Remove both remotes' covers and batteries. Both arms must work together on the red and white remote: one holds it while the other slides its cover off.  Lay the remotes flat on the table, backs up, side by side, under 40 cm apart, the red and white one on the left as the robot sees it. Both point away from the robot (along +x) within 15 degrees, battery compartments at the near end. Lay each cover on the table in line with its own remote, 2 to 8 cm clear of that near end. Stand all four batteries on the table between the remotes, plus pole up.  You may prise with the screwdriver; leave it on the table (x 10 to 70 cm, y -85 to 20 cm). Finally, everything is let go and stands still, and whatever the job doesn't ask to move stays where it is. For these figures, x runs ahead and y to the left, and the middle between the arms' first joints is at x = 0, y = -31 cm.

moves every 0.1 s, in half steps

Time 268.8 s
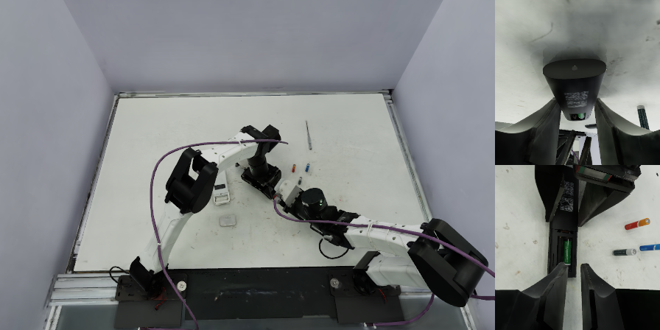C558 R527722359451554569559462571013 L515733370519597485565499576040

L493512501
L493512501
L493512501
L493512501
L493512501
L493512501
L493512501
L493512501
R497506501 L493512501
R495512501499502502500 L493512501
R492514502 L493512501
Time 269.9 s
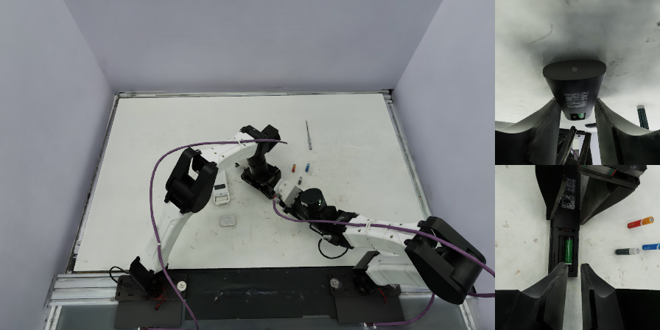C558 R528724359452555568559463571013 L515733370519597485565499576040

R489512503 L493512501
R486508504501502507500 L493512501
R485508503502502508500 L493512501
R487504499501500507500 L493512501
R489498499503500506500 L493512501
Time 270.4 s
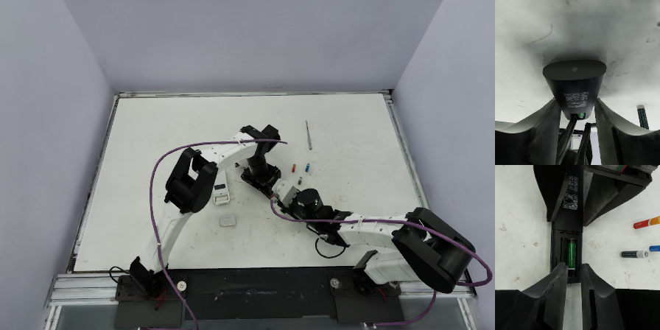C558 R527727360453556568560464571013 L515733370520597484565499576040

R492496498501500505500 L493512501
R493496496 L493512501
R493498496 L493512501
R494498494 L493512501
R496498495 L493512501
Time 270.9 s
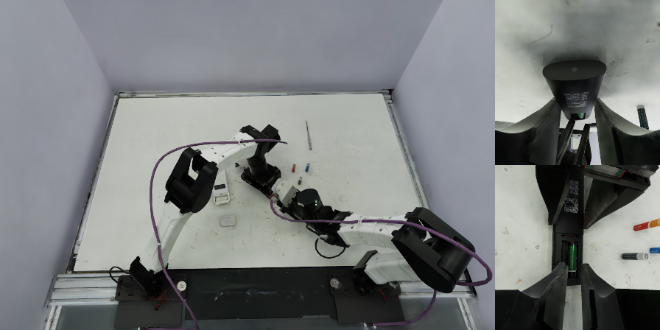C558 R526726360452555569561464571013 L515733370520597484565499576040

L493512501
L493512501
L493512501
R502504497 L493512501
R504504498 L493512501
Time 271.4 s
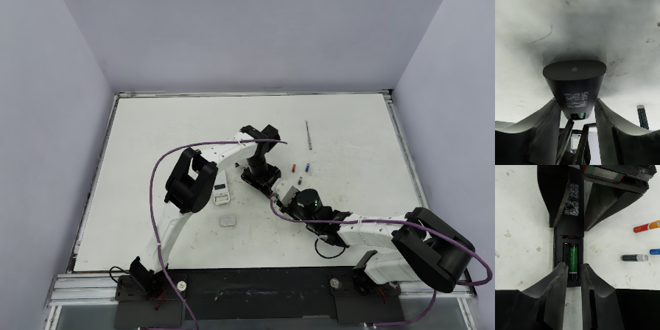C558 R525725360452554569561465571013 L515733370520597484565499576040

R504504498 L493512501
R504504498 L493512501
R505510499 L493512501
R505516499 L493512501
R505516499 L493512501
R504520500 L493512501
R505522503 L493512501
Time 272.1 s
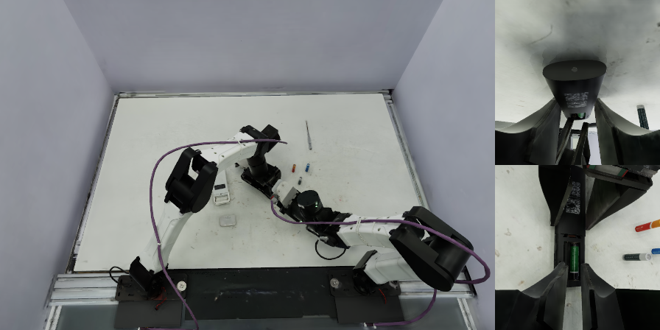C558 R525727360451553569561465571013 L515733370520597484565499576040

R505526503 L493512501
R507526504 L493512501
R508522502 L493512501
R509518500 L493512501
R508516498 L493512501
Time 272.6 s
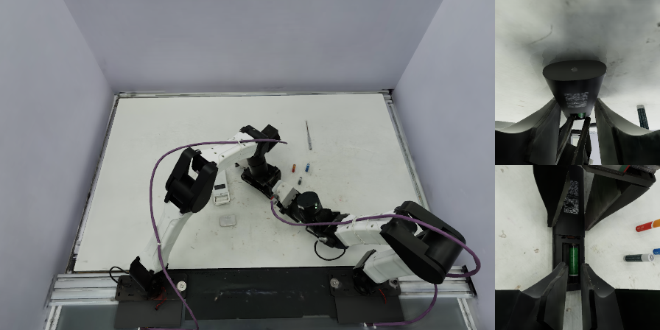C558 R525728361452552571563464569013 L515733370520597484565499576040

R506516497 L493512501
R506516497 L493512501
R506516497 L493512501
R507516495496498495500 L493512501
R506516494496496495500 L493512501
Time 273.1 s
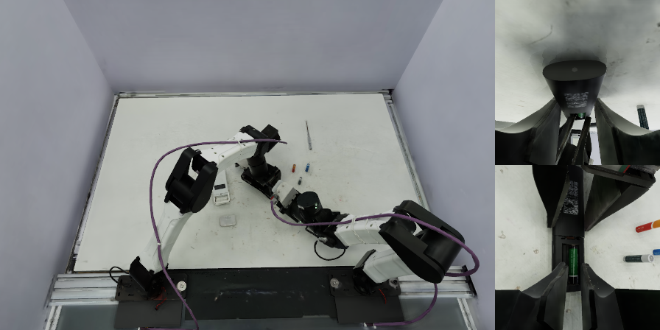C558 R525728361452551571563464569013 L515733370520597484565499576040

R504516493496496495500 L493512501
R504514493495498497500 L493512501
R505514491495498497500 L493512501
R505514491495498497500 L493512501501498505490
R505514491495498497500 L493512501
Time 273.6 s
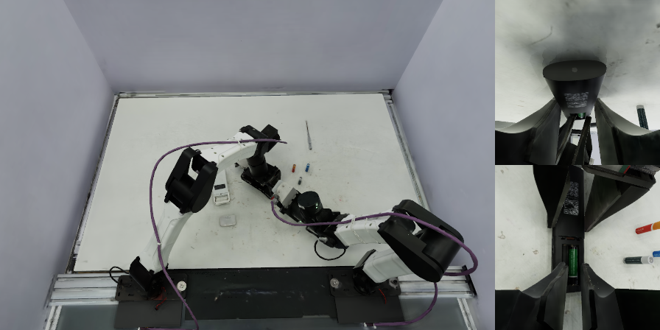C558 R525728362451551571562464570013 L515733370520597484565499576040

R505514491495500497500 L493512501501498505490
R505514491493500496487 L493512501501498505490
R505514491493500496487 L493512501501498505490
R505514491493500496489 L493512501501498505490
R505514491493500496489 L493512501501498505490
R505514491493500496490 L494512499503498506490
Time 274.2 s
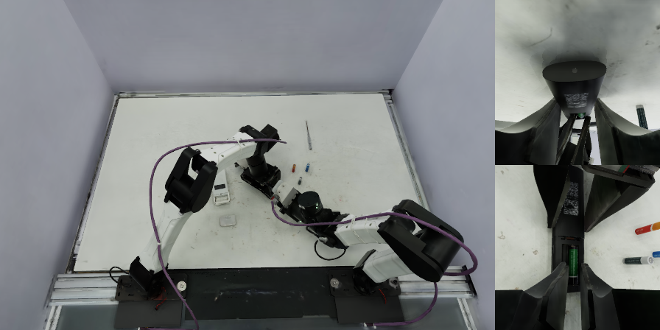C558 R525728362450551571562463570011 L515733370521597484565499576040

R506514490494500494490 L494512499503498506490
R506514490494500494490 L494512499502498508490
R506514490493500496490 L494512499502498508490
R508514493493502496490 L494512499502498508490
R508514493493502496490 L494512499502498508490
R508516491493500496490 L494512499502498508490
R508514491494500494491 L494512499502498508490
R506514490493500496491 L494512499502498508490
R508514491493500496491 L494512499502498508490
R508516491493500496491 L494512499502500508490
R508516491493500496491 L494512499502500508490
R508516491494500494492 L494512499502500508490
R508516491494502494493 L494512499502498508490
